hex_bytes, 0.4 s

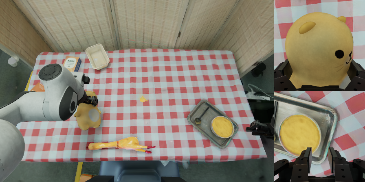R 514 693 85, -17 98 9, 86 19 -48, 25. L -269 714 225, 0 100 0, 100 0 -8, 77. Camera 864, -2 92 38, 100 2 0

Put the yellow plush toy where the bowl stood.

800800800800800800B397E3AC47FE800800800914
